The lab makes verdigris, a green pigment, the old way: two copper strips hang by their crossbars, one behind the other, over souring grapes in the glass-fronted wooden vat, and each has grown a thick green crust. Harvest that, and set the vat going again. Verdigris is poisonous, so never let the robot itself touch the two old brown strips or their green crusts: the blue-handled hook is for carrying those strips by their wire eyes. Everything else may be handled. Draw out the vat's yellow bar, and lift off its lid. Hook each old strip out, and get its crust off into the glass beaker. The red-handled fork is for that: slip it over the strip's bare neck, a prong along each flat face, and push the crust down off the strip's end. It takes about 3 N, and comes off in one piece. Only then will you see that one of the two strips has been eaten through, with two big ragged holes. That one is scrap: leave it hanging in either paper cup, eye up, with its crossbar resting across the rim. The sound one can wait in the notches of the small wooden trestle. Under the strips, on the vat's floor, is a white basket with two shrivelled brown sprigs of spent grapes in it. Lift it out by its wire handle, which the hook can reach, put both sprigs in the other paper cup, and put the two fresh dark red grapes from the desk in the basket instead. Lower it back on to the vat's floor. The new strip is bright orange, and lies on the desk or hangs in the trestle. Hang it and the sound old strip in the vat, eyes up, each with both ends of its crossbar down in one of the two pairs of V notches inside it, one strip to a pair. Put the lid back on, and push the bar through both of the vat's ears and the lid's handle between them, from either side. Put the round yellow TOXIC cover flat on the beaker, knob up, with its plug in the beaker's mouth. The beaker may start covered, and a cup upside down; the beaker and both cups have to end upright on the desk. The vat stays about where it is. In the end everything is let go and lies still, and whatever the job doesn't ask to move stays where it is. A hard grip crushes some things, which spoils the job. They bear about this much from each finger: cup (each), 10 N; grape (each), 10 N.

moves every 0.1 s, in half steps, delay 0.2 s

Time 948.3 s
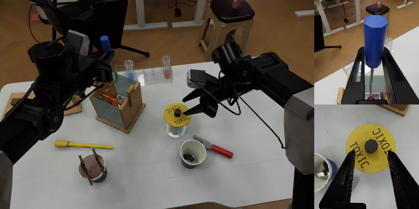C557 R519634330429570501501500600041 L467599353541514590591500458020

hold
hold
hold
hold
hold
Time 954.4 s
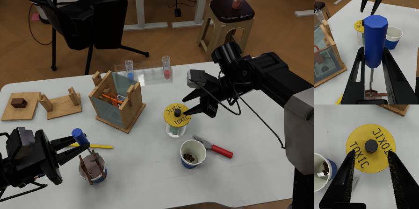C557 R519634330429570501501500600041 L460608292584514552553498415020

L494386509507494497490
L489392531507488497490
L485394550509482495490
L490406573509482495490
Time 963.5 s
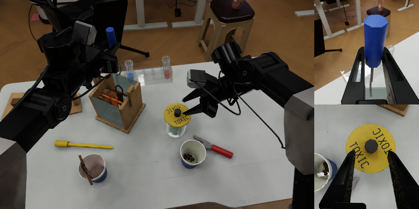C557 R519634330429570501501500600041 L470597359541512590591501459020

L502506500
hold
hold
hold
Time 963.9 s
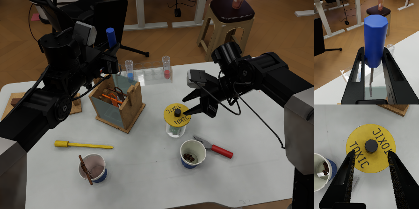C557 R519634330429570501501500600041 L470598359541514590591501459020

hold
hold
hold
hold
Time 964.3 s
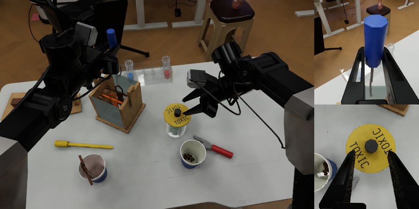C557 R519634330429570501501500600041 L470599359541514590591501459020

hold
hold
hold
hold
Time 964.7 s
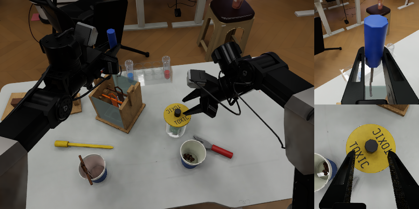C557 R519634330429570501501500600041 L470599359541514590591501459020

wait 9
L498472465497498508490
L496446428491496515490
L480448417487498516490
L461462428487498516490
L450496447483496515490
L444520458479496515490
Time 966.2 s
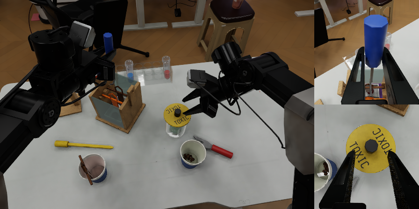C557 R519634330429570501501500600041 L466592345536528589591508460020

L441530464477498514490
L441532466476498512490
L441528466478496510490
L441528468480496511490
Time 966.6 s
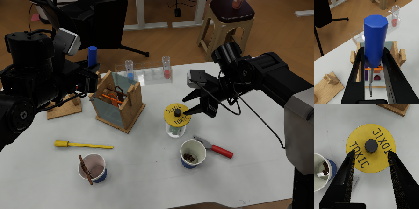C557 R519634330429570501501500600041 L456601338531546583591510460020

L438532469480498511490
L461520481487498506490
L461520481487498506490
L453530476482500509490
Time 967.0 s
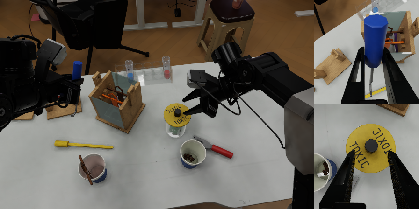C557 R519634330429570501501500600041 L445607332526560576591511460020

L440542473476496510490
L460526485485496506490
L462528485485498506490
L453540478480500509490
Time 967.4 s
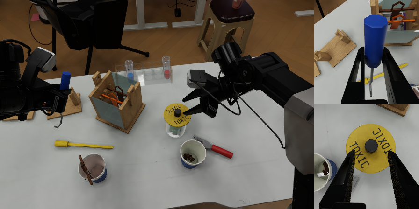C557 R519634330429570501501500600041 L437613328521570569591512460020

L442546474476498510490
L460532483485498506490
L462532483485496506490
L455542478478498508490
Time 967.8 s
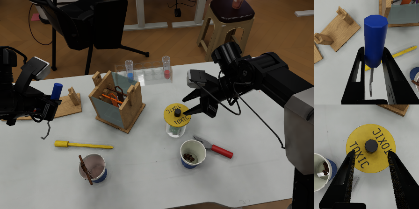C557 R519634330429570501501500600041 L429620324517578560590512459020

L446550472474496510490
L462534485485496506490
L465536482483498505490
L458546475479500506490
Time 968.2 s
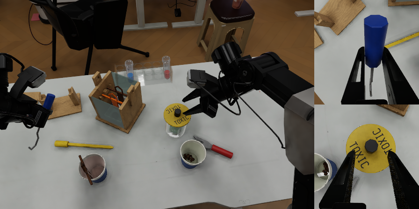C557 R519634330429570501501500600041 L421628320512586549590511458020

L448552471474498508490
L465536482483498505490
L469538480481498505490
L462546473479498506490
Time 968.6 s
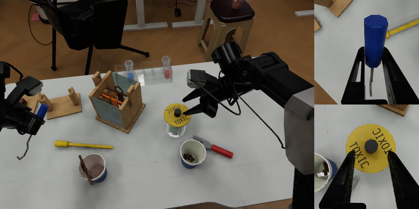C557 R519634330429570501501500600041 L413636316507593536590510457020

L455552468474498508490
L457558464472498507490
L462562463470498507490
L466556462472500507490
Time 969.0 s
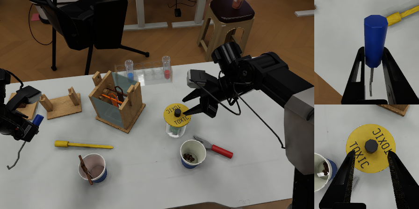C557 R519634330429570501501500600041 L406644311501597524589510456020

L473556459473500505490
L477560454471500505490
L481554456471502505490
L493546460475502504490
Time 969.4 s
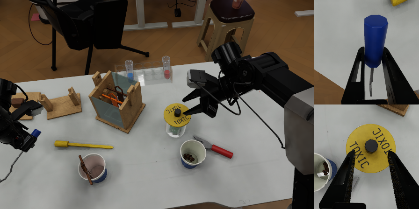C557 R519634330429570501501500600041 L400655304496600505589506454020

L502538466481502503490
L503532470486502502490
L504524478490502500490
L503520482490500500490
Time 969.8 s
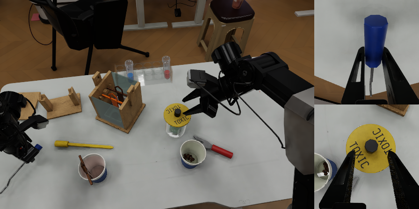C557 R519634330429570501501500600041 L399664296493599490588501452020

L502512488494500501490
L501512494
L501514496
L500516498
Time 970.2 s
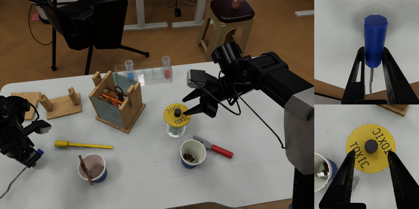C557 R519634330429570501501500600042 L400667295493599487588500452020

L501518496
L501518496
L501512496
L500506498
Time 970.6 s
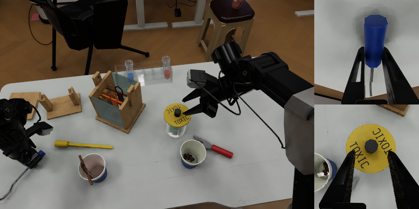C557 R519634330429570501501500600042 L400670295493599487588500452020

hold
hold
hold
L500500498498500500522
L500500498498500500522
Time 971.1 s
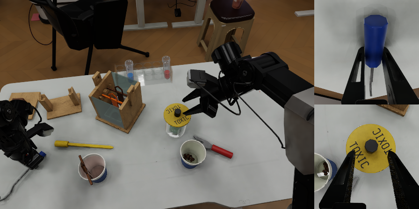C557 R519634330429570501501500600042 L400670295493599487588500452020

L500500500500500500517
hold
hold
hold
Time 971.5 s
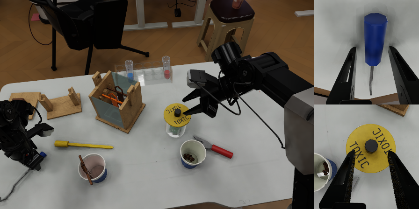C557 R519634330429570501501500600042 L400670295493599487588500452040

hold
L502460502
L503422505
L498418514519494497500
L491432519535490496500
L479454517539486495500
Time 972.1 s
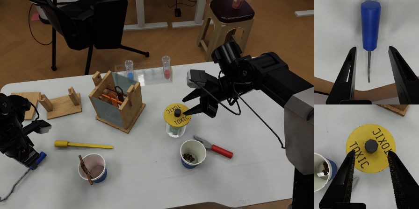C557 R519634330429570501501500600042 L400659296494600492588501453040

L472470520538484494500
L469482527536484494500
L466488533536484494500
L460494542536484492522
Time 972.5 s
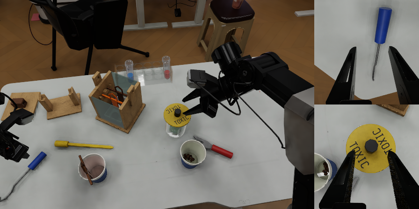C557 R519634330429570501501500600042 L396652301497599516592509463040

L458500546536486492522
L454504553536484492511
L456506555534484492500
L470506533519490495500
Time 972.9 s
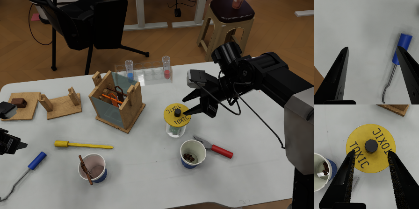C557 R519634330429570501501500600042 L387652312500590544597511477061

L472512534517492495500
L467512551526488490500
L469512539521490494500
L469516537519490495500
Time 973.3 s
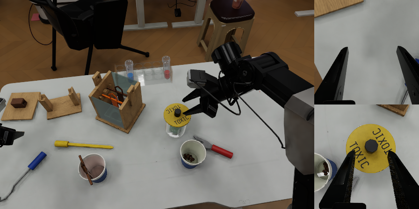C557 R519634330429570501501500600042 L382652321500582557598510485061

L469514553526488492500
L472512546521490494500
L473518540517490493500
L474514546521490494500
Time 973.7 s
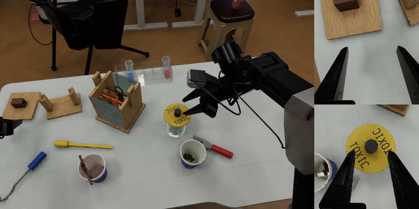C557 R519634330429570501501500600042 L377654330498573569599508494061

L472512546521492495500
L484514524511496496500
L486510520509496495500
L486504524511494496500
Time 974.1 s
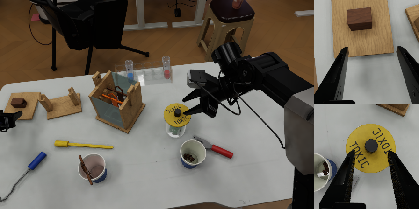C557 R519634330429570501501500600042 L373657338497564577600505500061

L486504524511494498500
L488506520509496497500
L491504517506498499500
L493502515506498499500
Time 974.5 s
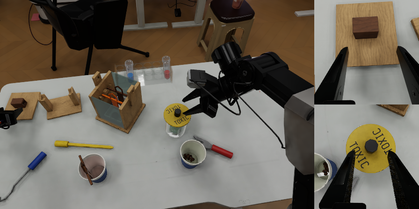C557 R519634330429570501501500600042 L371658342496559581600502504061

L493500515506496499500
L491502515506498499500
L492502513506498499500
L495502507
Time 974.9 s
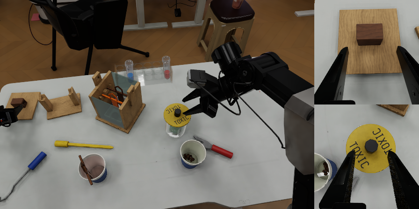C557 R519634330429570501501500600042 L369658345494555583600501506061

hold
hold
hold
hold
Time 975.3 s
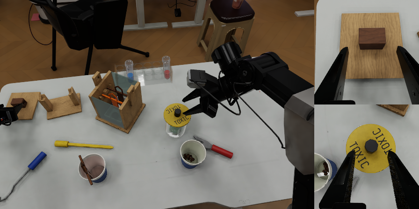C557 R519634330429570501501500600042 L369658346494554584600501507061

L499514516
L499528532
L499540542
L499540542
L500522526500502500460
L500506510500500500460
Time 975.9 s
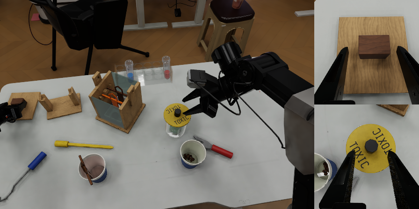C557 R519634330429570501501500600042 L368664353494554584600500507061

L500500502500500500460
L500496500500500500461
L500496500500500500461
L500496500500500500461
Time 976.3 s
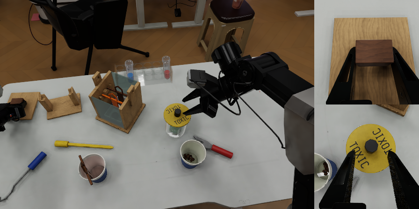C557 R519634330429570501501500600042 L368666354495554584600500506040

L502456502500502500490
L504416503502504502490
L515378507506510503490
L527360511510516504490
